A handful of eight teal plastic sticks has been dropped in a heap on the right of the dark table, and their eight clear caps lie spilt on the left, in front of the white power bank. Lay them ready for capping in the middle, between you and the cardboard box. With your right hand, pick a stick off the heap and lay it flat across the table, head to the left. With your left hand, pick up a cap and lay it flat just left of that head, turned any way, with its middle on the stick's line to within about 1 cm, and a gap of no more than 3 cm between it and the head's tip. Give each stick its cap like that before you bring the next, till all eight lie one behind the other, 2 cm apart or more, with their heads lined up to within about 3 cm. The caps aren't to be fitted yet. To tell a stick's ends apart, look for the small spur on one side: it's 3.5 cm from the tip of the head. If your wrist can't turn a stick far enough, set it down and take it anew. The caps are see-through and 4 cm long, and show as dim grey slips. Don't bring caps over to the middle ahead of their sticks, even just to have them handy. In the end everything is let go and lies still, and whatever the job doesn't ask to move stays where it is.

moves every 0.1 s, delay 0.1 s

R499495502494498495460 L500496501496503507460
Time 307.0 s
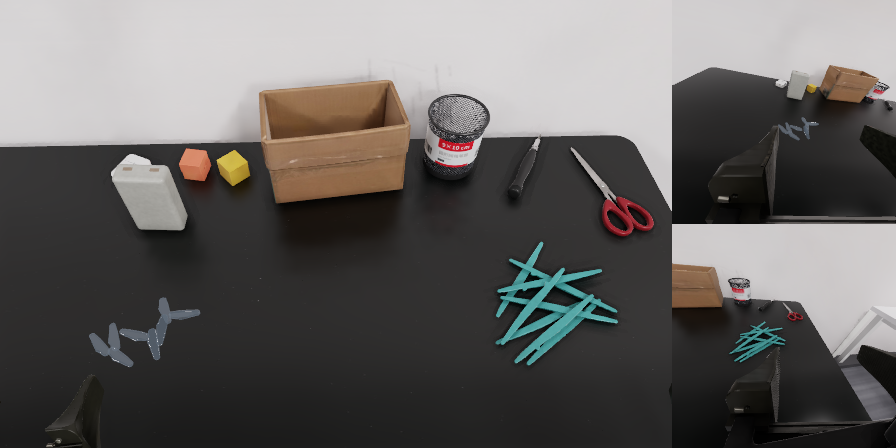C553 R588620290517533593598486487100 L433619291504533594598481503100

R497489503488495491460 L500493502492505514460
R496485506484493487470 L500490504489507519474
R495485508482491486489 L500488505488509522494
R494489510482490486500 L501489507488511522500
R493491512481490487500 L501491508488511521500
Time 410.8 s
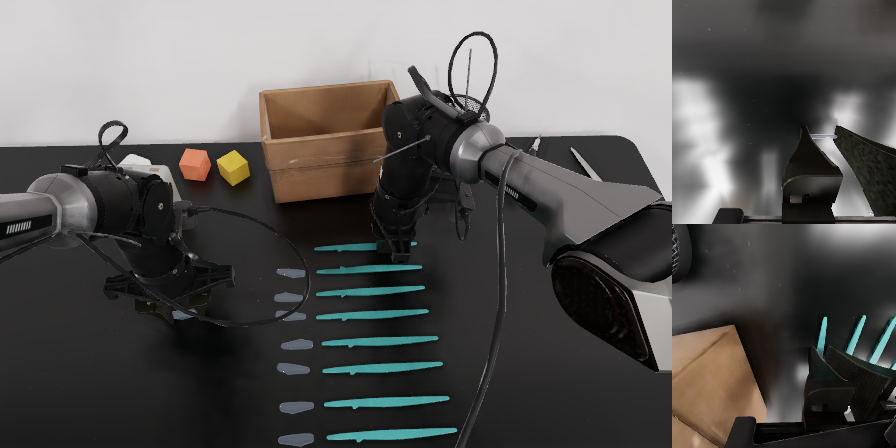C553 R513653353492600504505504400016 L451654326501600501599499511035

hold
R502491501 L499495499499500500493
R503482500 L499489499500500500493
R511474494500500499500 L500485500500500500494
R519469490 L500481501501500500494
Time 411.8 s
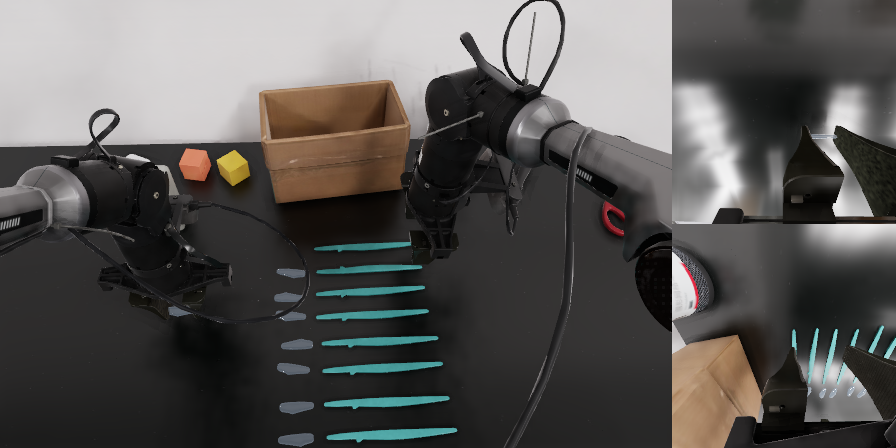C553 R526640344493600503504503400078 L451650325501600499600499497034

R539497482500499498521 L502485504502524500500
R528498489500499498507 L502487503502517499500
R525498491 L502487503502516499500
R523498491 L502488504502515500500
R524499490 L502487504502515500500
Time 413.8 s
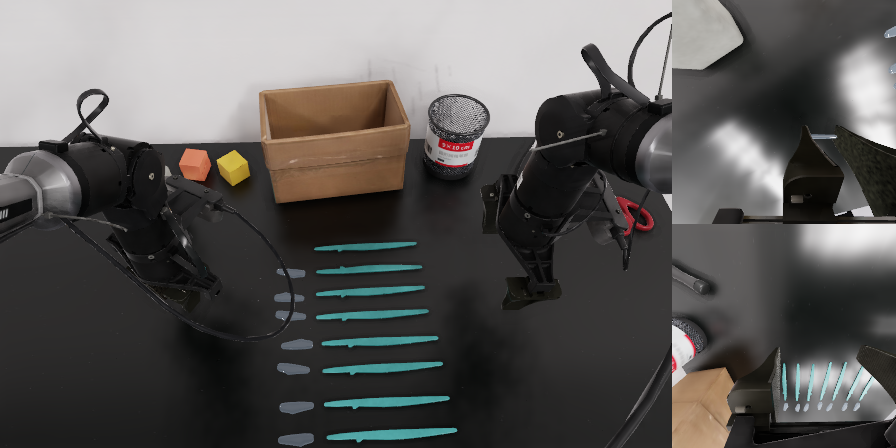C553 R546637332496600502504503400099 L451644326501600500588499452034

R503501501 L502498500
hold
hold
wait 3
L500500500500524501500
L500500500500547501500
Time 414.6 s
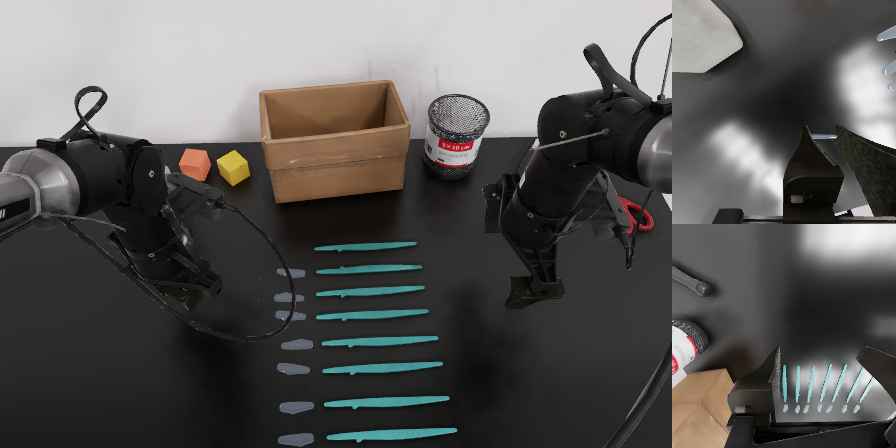C553 R547637333496600503505503400099 L452644326501600500585499448034

L500500500500565502500
L499501500500572502500
L499501500500573502500
L499501499500573502500
L499502499500573502500
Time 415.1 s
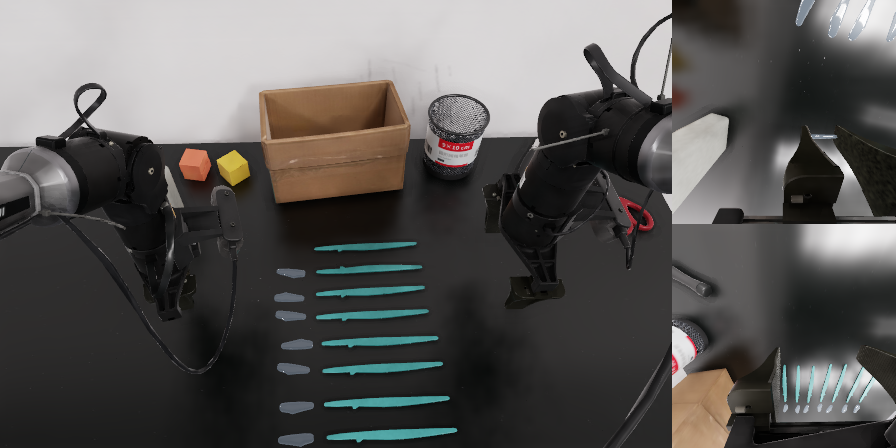C553 R547637333496600503505503400099 L450643326500600500516500401034

L498502499500573502500
L507503506503556504500
L516503514507539504500
L523504521510525505500
L525506524511521506500
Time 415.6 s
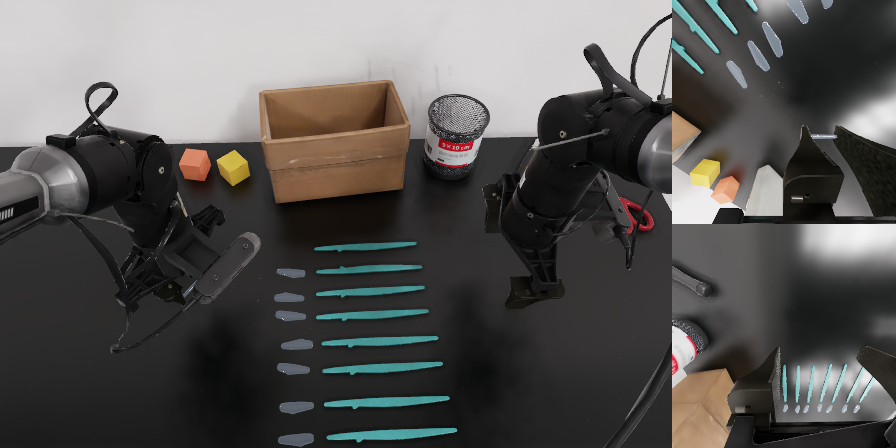C553 R547637333496600503505503400099 L453643328499600504440503420034

L525508525511520507500
L524508525510520507500
L524507525510520508500
L524507525510520508500
L525507525511520509500
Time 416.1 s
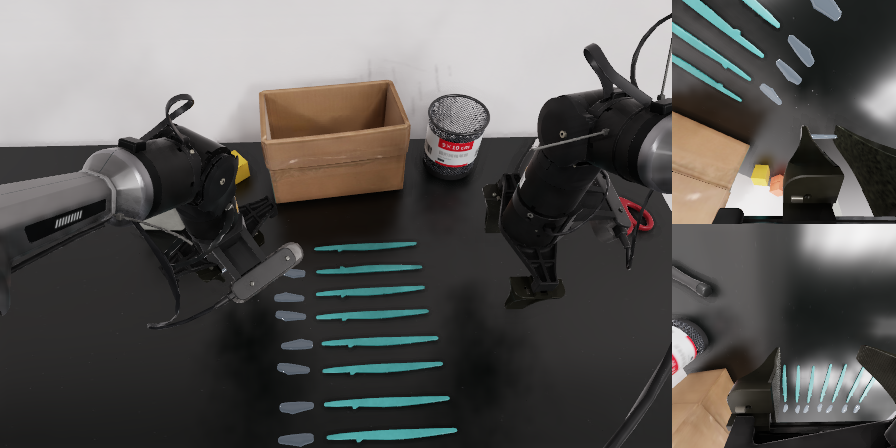C553 R547637333496600503505503400099 L465644339495598520419508442034

L525508526511520510500
L525509526511520510500
L525511526510520511500
L522515523509518511500
L519519520509517511500
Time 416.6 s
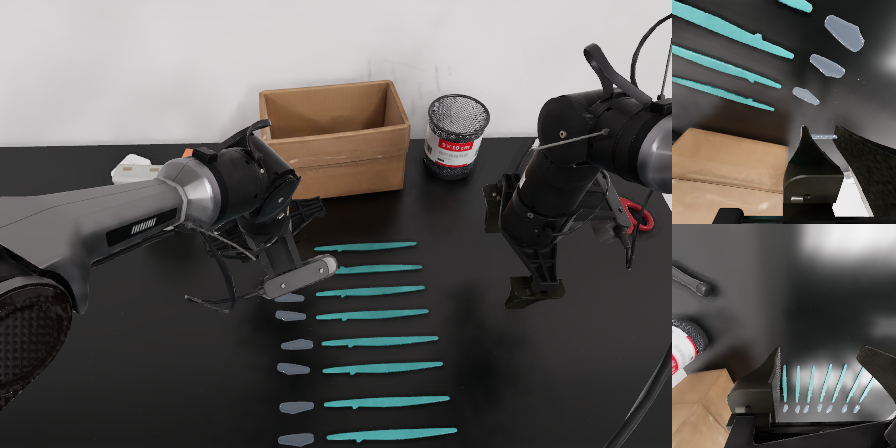C553 R547637333496600503505503400099 L474645348491594534407504464034

L511520513506512507500
L506518509503506504500
L502514505
L500511503
L499508502
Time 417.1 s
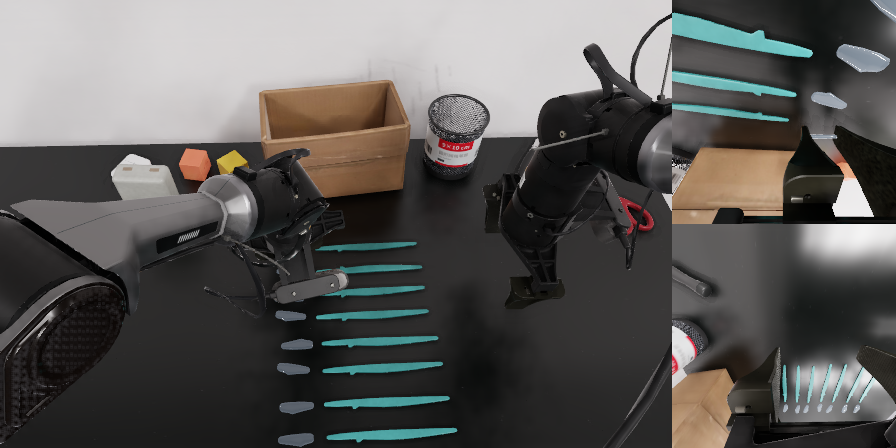C553 R547637333496600503505503400099 L478650351489591540403499475034

L498507501
L498507500501501500514
L498507500501501501510
L497506500500501501505
L497505500
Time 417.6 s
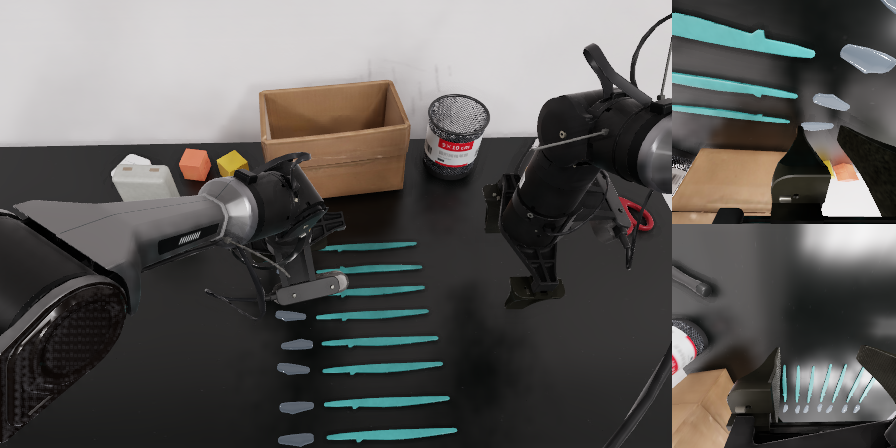C553 R547637333496600503505503400099 L478651352489591541403499476044

L498505500
L498505500
L497495499500500500500
L497486498501500500500
L491477493502500498500
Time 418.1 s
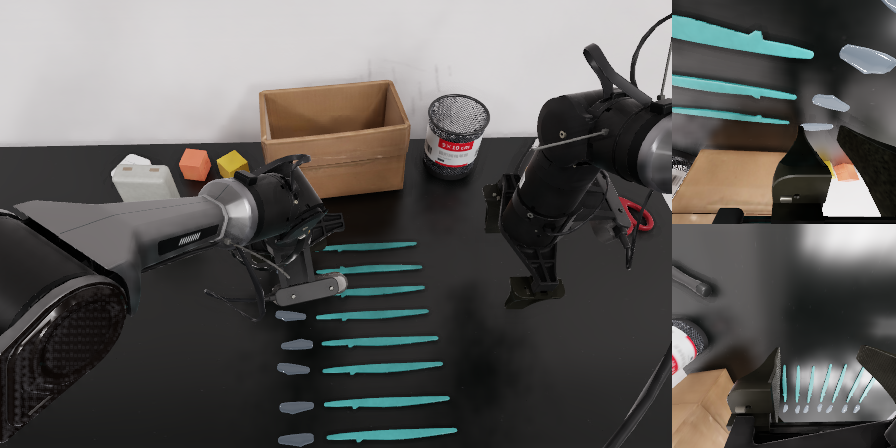C553 R547637333496600503505503400099 L478651352489590541403499477044

L485469489504500497500
L479471483504500496540
L475476480505500495540
L472483478505501495540
L471486478505501496524
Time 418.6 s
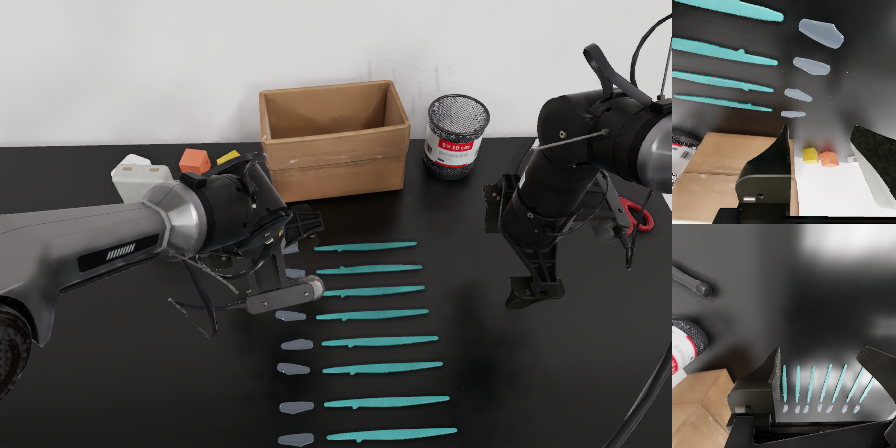C553 R547637333496600503505503400099 L471642345493589545403504478083

L471489478506500495511
L472490478506500495500
L481492486505500496500
L484493488504500497500
L485493489504499497500
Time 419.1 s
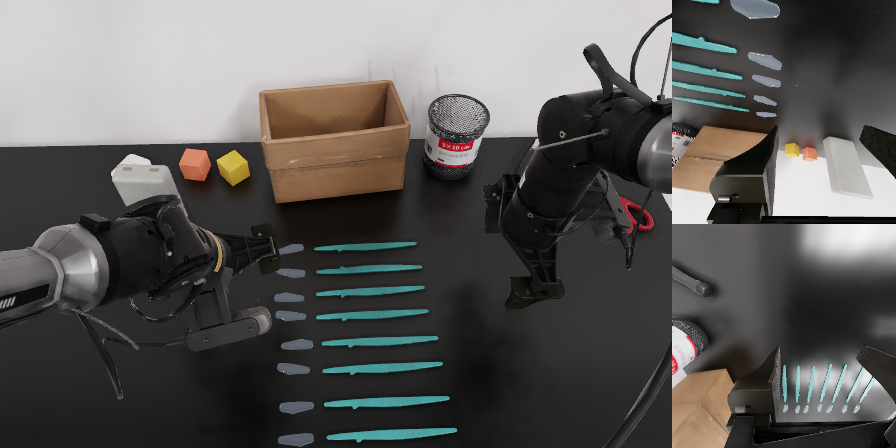C553 R547637333496600503505503400099 L460639335498587550403510479099

L484493488504499497500
L487494492503499497500
L489494494503500497500
L491495495503500497500
L492495494502500498500
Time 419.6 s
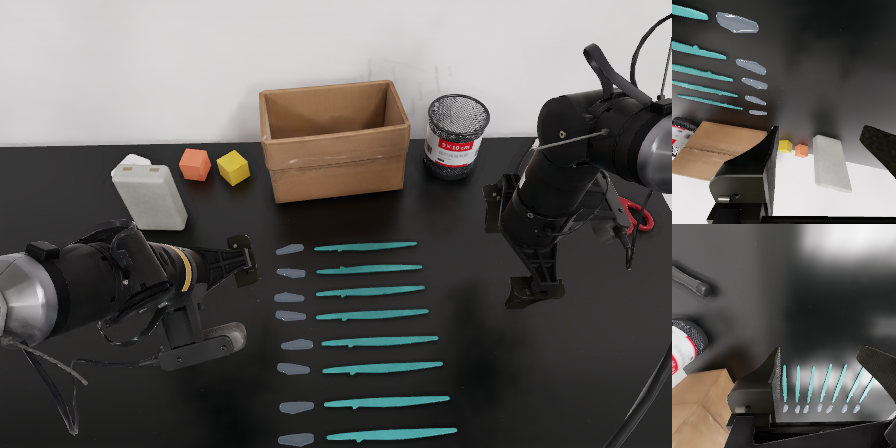C553 R547637333496600503505503400099 L454638331501585553403514479099

L493495495
L493495496502500499500
L493496496
L493496496502500498500
L495496498
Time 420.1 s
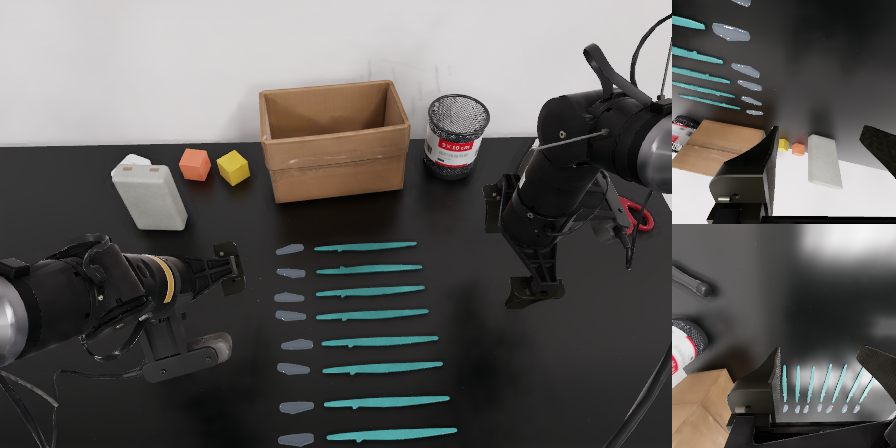C553 R547637333496600503505503400099 L452638329502584554403515479099

L498496499
L500497500
L500497501
L500497501
L500497501
L500497501
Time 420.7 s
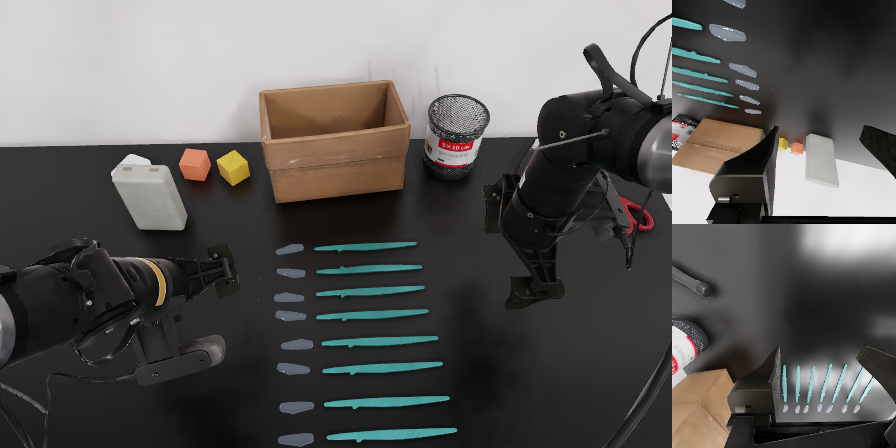C553 R547637333496600503505503400099 L451637328503584554403516480099

hold
hold
hold
hold
hold
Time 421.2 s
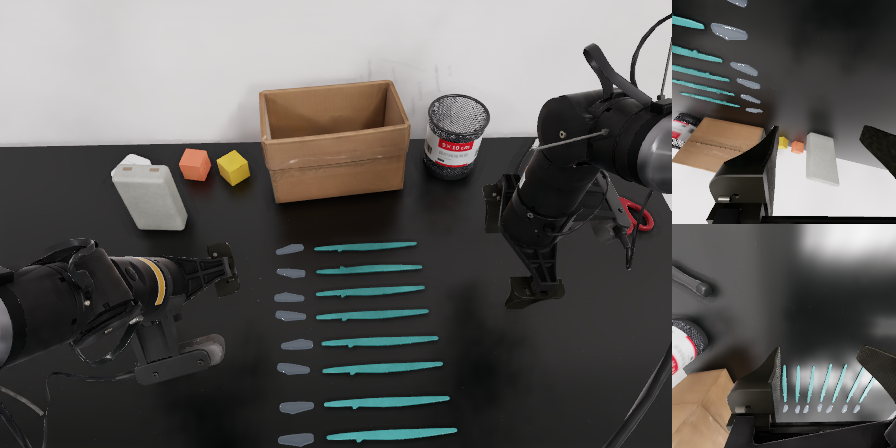C553 R547637333496600503505503400099 L451637329503584555403516480099

hold
hold
hold
hold
hold
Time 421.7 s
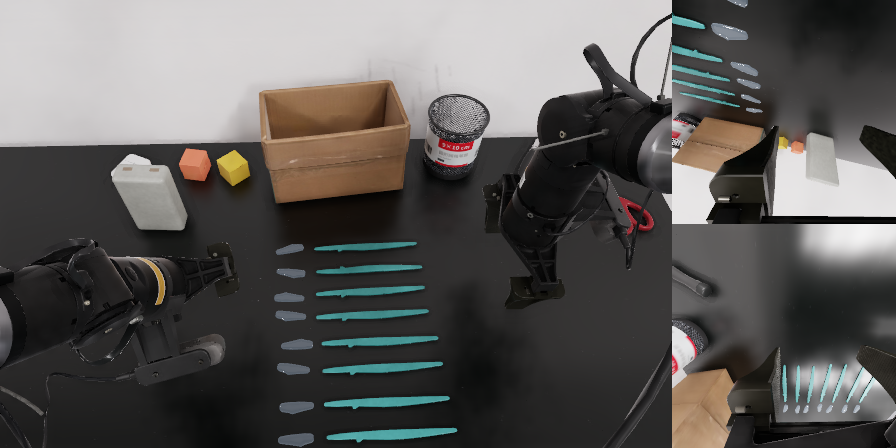C553 R547637333496600503505503400099 L451637329503584555403517480099

hold
hold
hold
hold
hold
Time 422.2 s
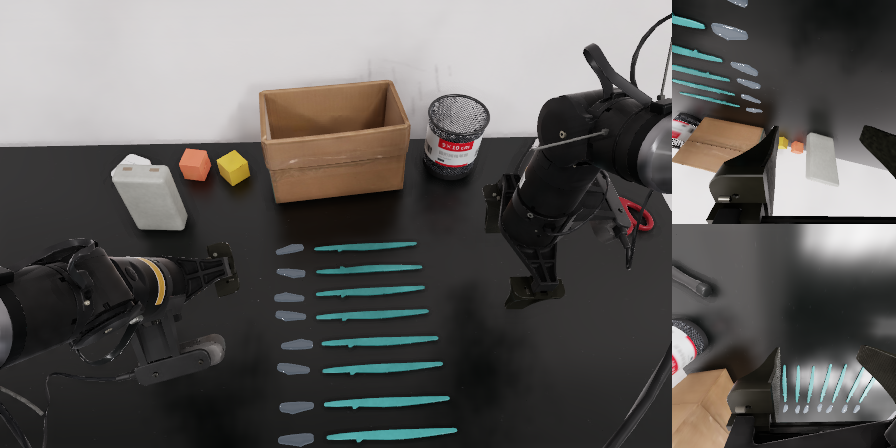C553 R547637333496600503505503400099 L451637329503584555403517480099

done
